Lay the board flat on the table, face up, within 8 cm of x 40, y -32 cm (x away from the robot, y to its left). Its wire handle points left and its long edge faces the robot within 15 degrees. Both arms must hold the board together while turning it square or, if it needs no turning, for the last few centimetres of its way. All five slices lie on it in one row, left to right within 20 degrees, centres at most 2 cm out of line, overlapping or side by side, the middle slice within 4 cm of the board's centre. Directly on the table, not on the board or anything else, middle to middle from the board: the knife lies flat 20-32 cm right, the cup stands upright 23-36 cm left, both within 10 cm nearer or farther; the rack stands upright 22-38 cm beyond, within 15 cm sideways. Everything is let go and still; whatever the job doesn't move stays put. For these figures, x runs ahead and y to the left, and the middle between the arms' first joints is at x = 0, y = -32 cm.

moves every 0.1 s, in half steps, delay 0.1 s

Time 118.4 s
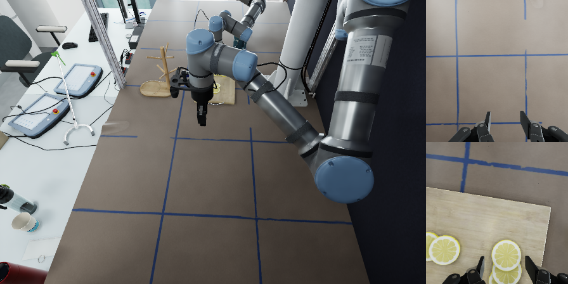C555 R504745562500600501489499599072 L493672395500600500505500600055

R499514504
R499516504
R499516504
R500516503
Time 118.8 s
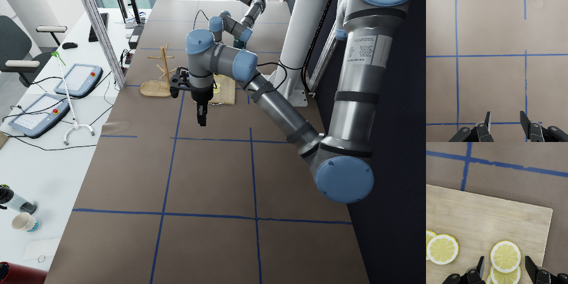C555 R504746562500600500488500599072 L493672395500600500505500600055

R500514503
R500514503
R500512503
R500512503
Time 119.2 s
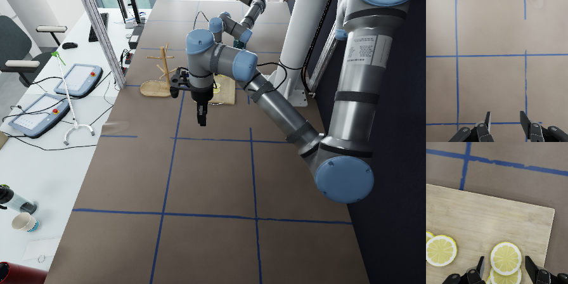C555 R504747562500600500488500599072 L493672395500600500505500600055

R501512504
R501512504
R501512504
R500512503
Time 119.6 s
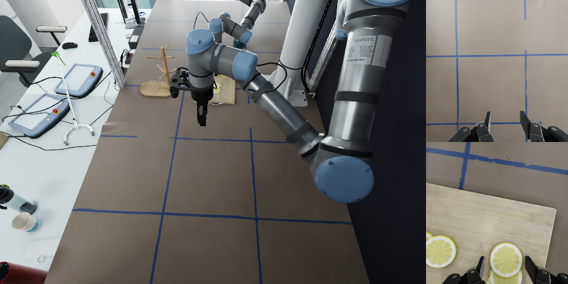C555 R504748562500600500488500599072 L493672395500600500505500600055

R500512503
R500512503
R500510503
R500508503
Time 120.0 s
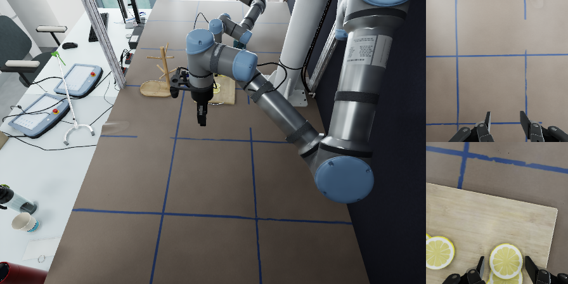C555 R504749562500600500488500599072 L493672395500600500505500600055

R500506503
R500504503
R501504501
hold
hold
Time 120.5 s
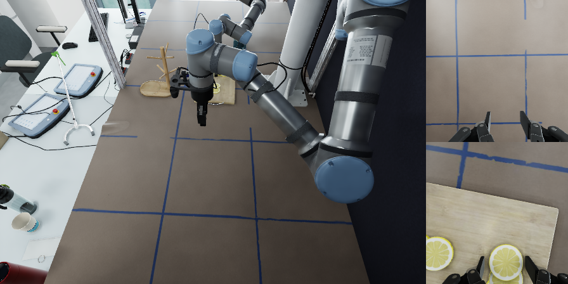C555 R504750563500600500488500599072 L493672395500600500505500600055

hold
hold
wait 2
R500500500500500500460
R500500500500500500460
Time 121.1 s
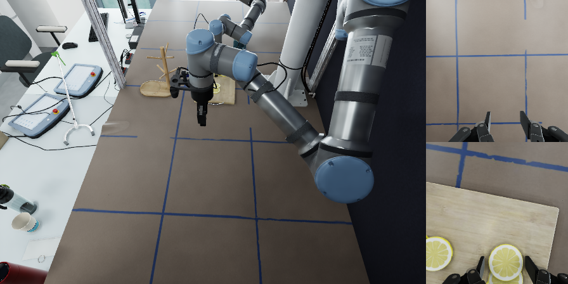C555 R504750563500600501488499599072 L493672395500600500505500600055

R500500500500500500460
hold
R500482500500500500460
R500462500500500500460
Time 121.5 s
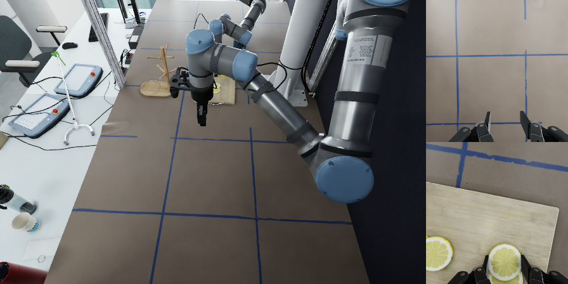C555 R504750563500600501488499599057 L493672395500600500505500600055

R500462494500518500460
R497468486499534501460
R499478479497550500490
R499486470497560500490
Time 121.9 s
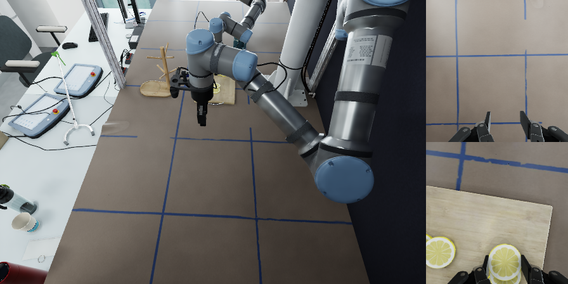C555 R505747562500600501496499600057 L493672395500600500505500600055

R500490469497564500490
R500494469500568500490
R502498470500568500490
R502498467500570500490
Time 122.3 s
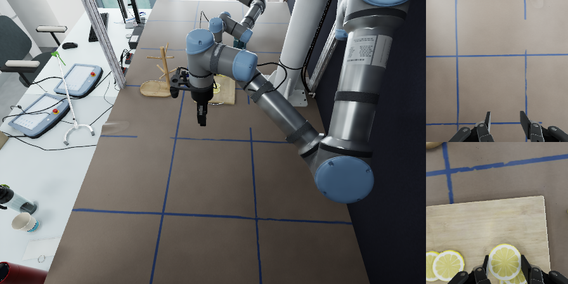C555 R505746559500600500523500597057 L493672395500600500505500600055

R500498469500570500490
R502498467500570500490
R500498469500570500490
R502498467500568500490
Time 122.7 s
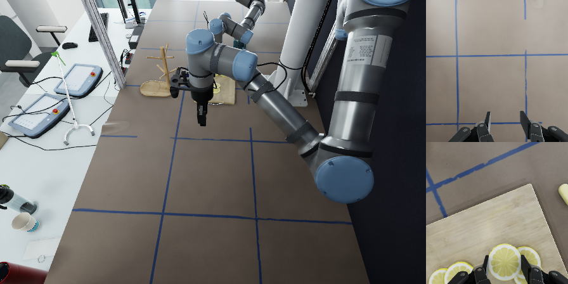C555 R505746555500600500551500586057 L493672395500600500505500600055

R500500469500568500490
R502500467500568500490
R502500467500570500490
R502498467500570500490
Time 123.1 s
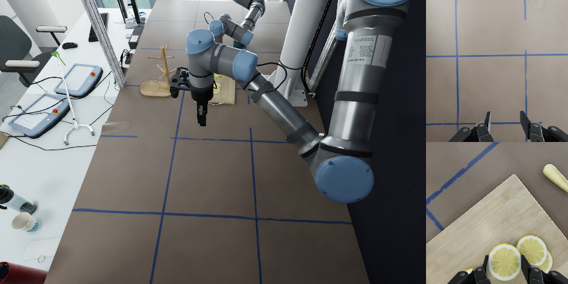C555 R505746552500600500571500571057 L493672395500600500505500600055

R500498469500570500490
R500498469500570500490
R500498469500570500490
R500498469500568500490
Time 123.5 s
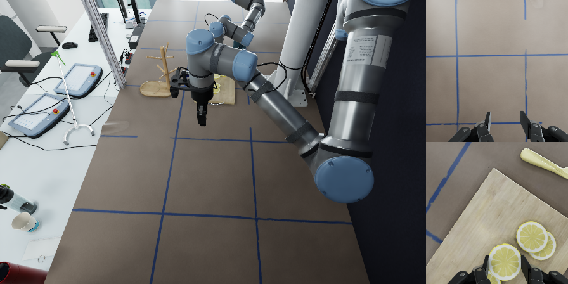C555 R505746548500600500590500544057 L493672395500600500505500600055

R502498476500552500490
R502498476500550500490
R500498477500546500490
R502498479500544500490
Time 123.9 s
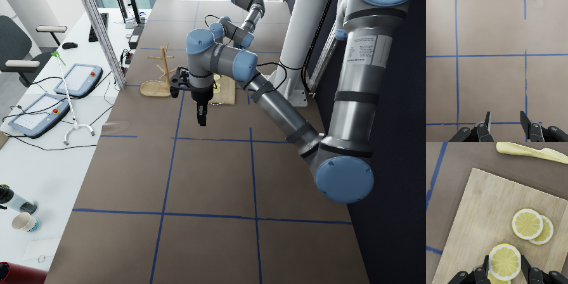C555 R505746546500600500597500524057 L493672395500600500505500600055

R502498479500542500490
R500498480500542500490
R500498480500540500490
R500498483500534500490
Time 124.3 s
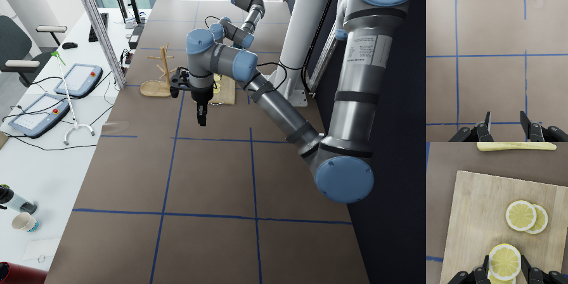C555 R505746543500600501600500504057 L493672395500600500505500600055

R500502486500524500490
R500504492499516501490
R500506494499508501490
R500508494
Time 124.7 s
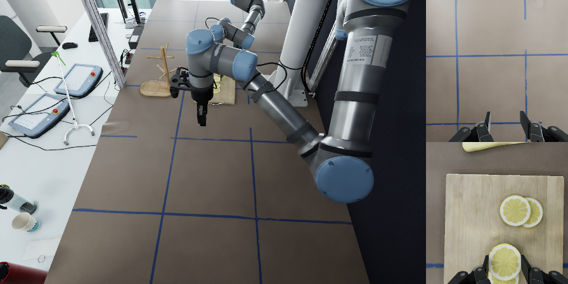C555 R505746542500600501600500494057 L493672395500600500505500600055

R500508497
R500510500
R500510500
R500510500
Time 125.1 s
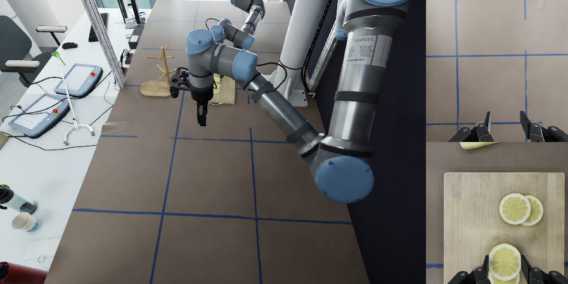C555 R505747542500600500600500493057 L493672395500600500505500600055

R500510500
R500508500
R500508500
R500508500
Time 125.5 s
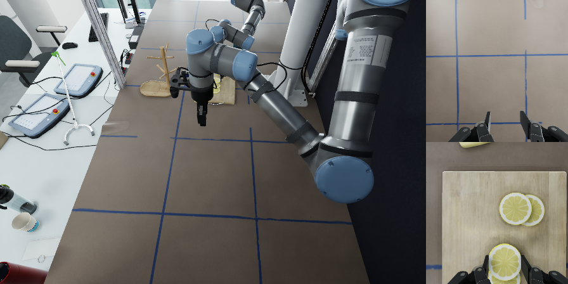C555 R505748542500600500600500493057 L493672395500600500505500600055

R500510500
R500510500
R500508500
R500504500
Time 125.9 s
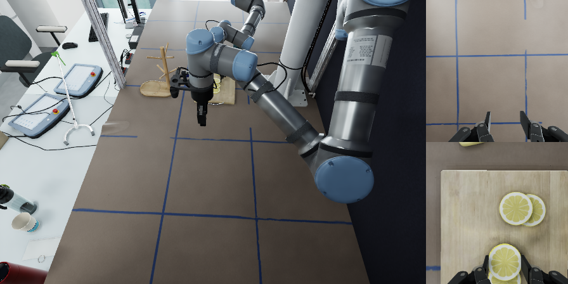C555 R505749541500600500600500493057 L493672395500600500505500600055

hold
hold
hold
R500500500500500500515
R500500500500500500515
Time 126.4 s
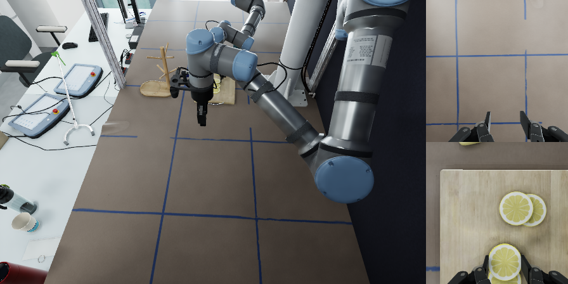C555 R505749541500600500600500493057 L493672395500600500505500600055

R500482500500500500515
R500462500500500500515
R501462510500484500515
R504466518500466500500
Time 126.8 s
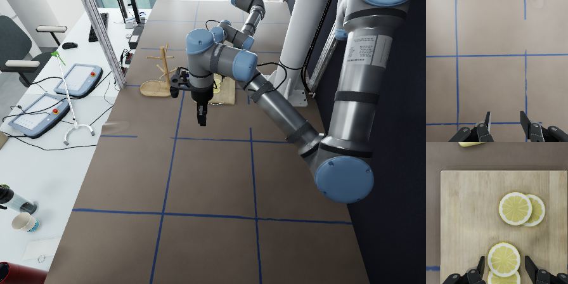C555 R506747542500600500600500494072 L493672395500600500505500600055

R506478525500450500500
R507488533500440500500
R508492534500436500500
R508494537500434500500
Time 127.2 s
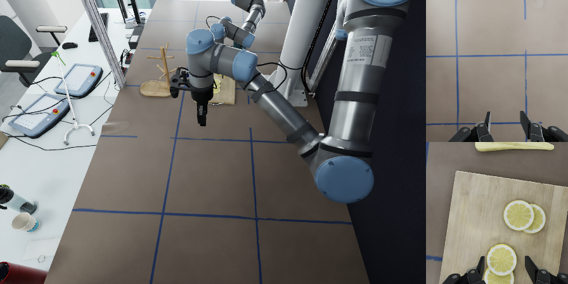C555 R506745545500600500599500514072 L493672395500600500505500600055

R508496537500432500500
R508496537500432500500
R508496537500430500500
R508496537500430500500
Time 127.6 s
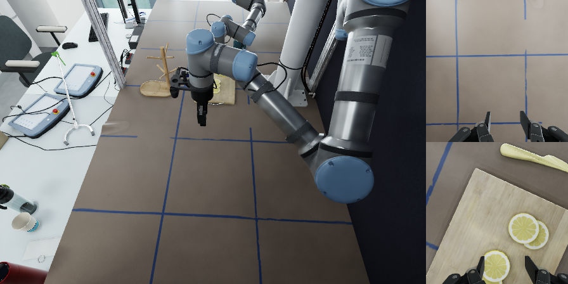C555 R508745549500600500591500542072 L493672395500600500505500600055

R508496537500430500500
R508496537500430500500
R508496537500432500500
R508496537500432500500
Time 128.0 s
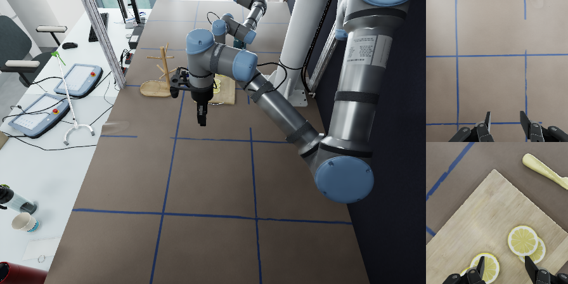C555 R509745553500600500577500563072 L493672395500600500505500600055

R507496535500432500500
R507496535500430500500
R504496527499446501500
R504496527499448501500
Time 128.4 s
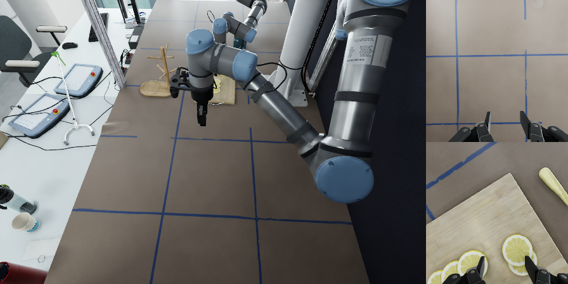C555 R510745558500600501556499583072 L493672395500600500505500600055

R506496525499452501500
R504496521500458500500
R504496521500458500500
R504496521500458500500
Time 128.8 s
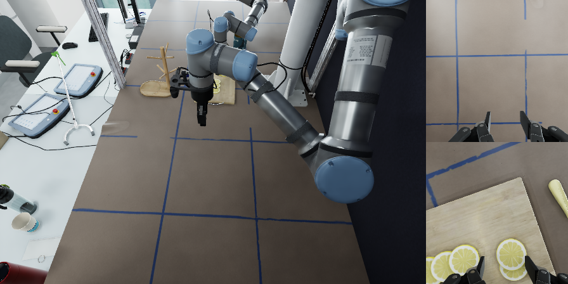C555 R511745561500600500538500592072 L493672395500600500505500600055

R504496521500458500500
R503496517500466500500
R501500513499476501500
R499504507499486501500
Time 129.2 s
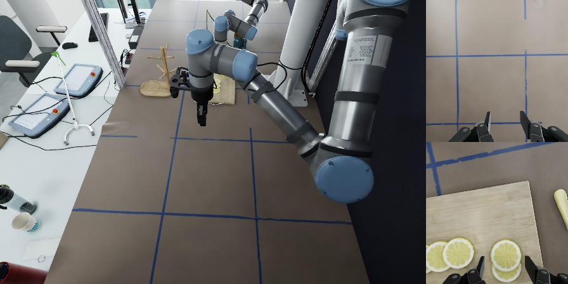C555 R512745563500600501521499598072 L493672395500600500505500600055

R499508504499492501500
R499510501
R500510500
R500512500
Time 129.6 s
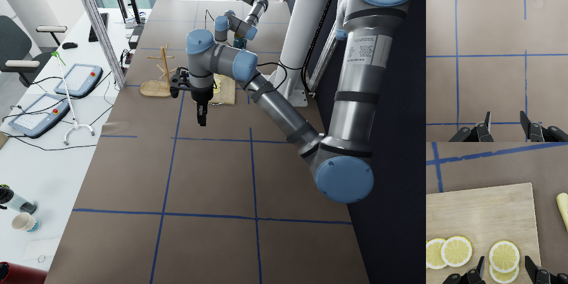C555 R512746564500600500518500598072 L493672395500600500505500600055

R500512500
R500510500
R500510500
R500508500
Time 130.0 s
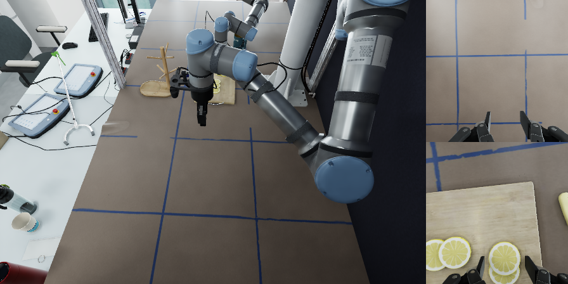C555 R512747564500600500518500598072 L493672395500600500505500600055

R500508500
R500508500
R500508500
R500508500
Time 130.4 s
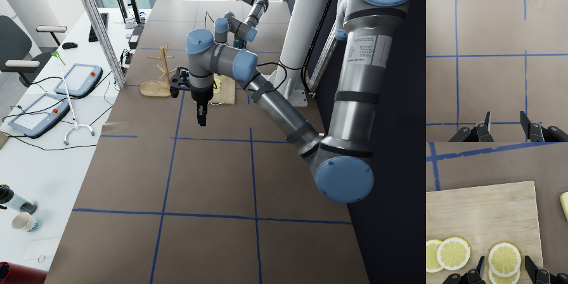C555 R512748564500600500518500598072 L493672395500600500505500600055

R500508500
R500508500
R500508500
R499508499
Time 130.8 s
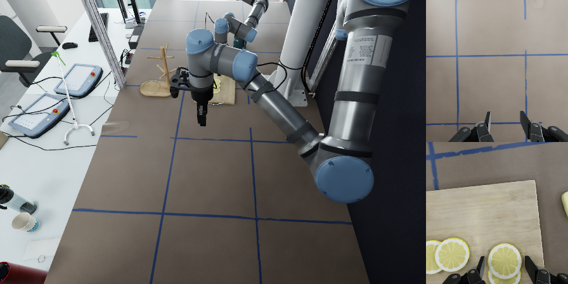C555 R512749564500600500518500598072 L493672395500600500505500600055

R499506499
R499504499
hold
hold
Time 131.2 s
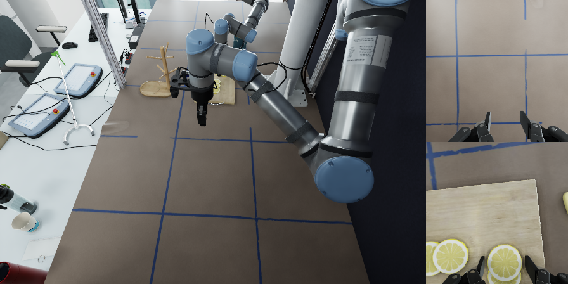C555 R512750564500600500518500598072 L493672395500600500505500600055

hold
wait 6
R501500501500500500460
R501498501500500500460
R501498501500500500460
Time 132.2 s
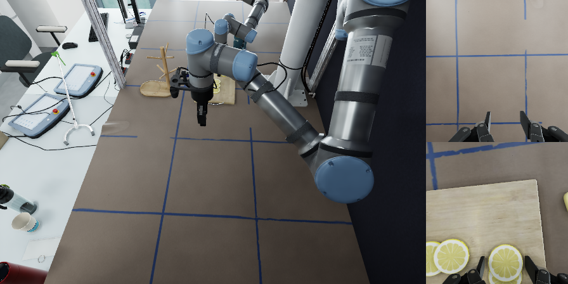C555 R511750564500600500518500598072 L493672395500600500505500600055

hold
R501482501500500500460
R501464501501500499460
R499466496501518499460
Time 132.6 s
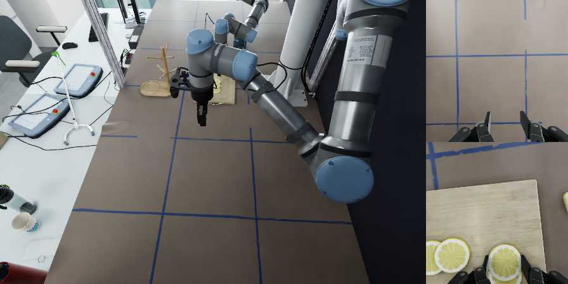C555 R512749564500600500518500598057 L493672395500600500505500600055

R494472491500534500460
R490482484500550500490
R489488480500560500490
R487494479500564500490
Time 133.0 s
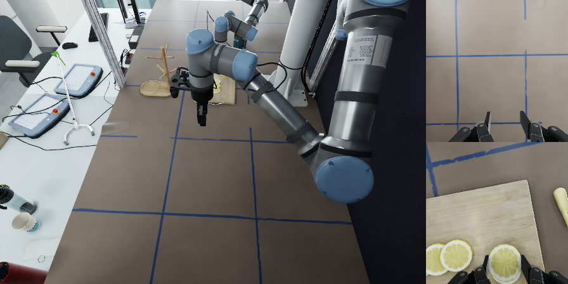C555 R511746563500600500532500595057 L493672395500600500505500600055

R487498479500568500490
R487500479500568500490
R489500477500570500490
R489500477500570500490
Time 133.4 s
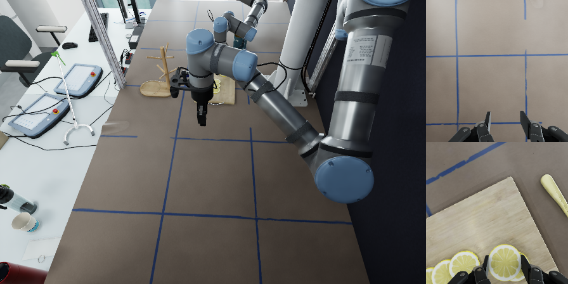C555 R510746560500600501554500584057 L493672395500600500505500600055

R489500477500570500490
R487500479500570500490
R487500479500570500490
R487500479500570500490
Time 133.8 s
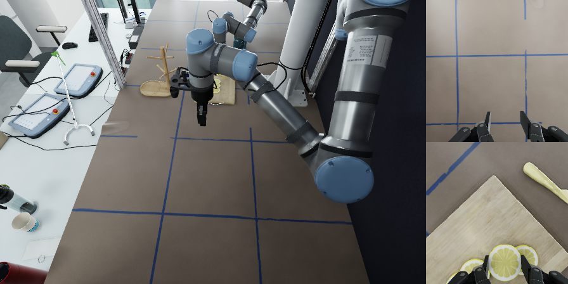C555 R509746558500600501576500565057 L493672395500600500505500600055

R487500479500568500490
R487500479500568500490
R487500479500568500490
R487500479500568500490
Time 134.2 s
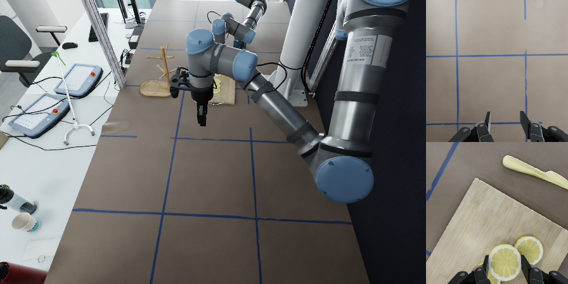C555 R508746555500600500593500537057 L493672395500600500505500600055

R489500480500566500490
R492500483500554500490
R490500484500550500490
R492500486500546500490
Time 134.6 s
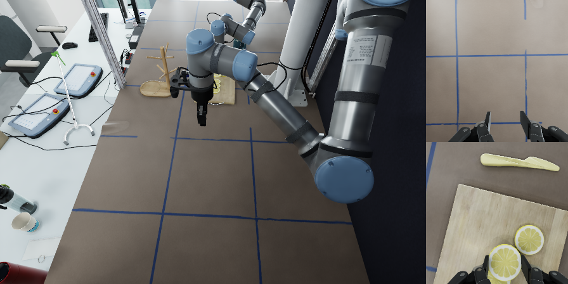C555 R507746553500600500599500512057 L493672395500600500505500600055

R492500486500544500490
R492500489500534500490
R494502491500522500490
R494504494500512500490
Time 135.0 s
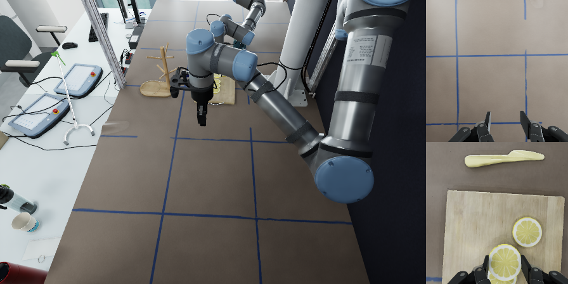C555 R507746551500600501600500497057 L493672395500600500505500600055

R496506496500506500490
R497508497
R497508497
R499510499
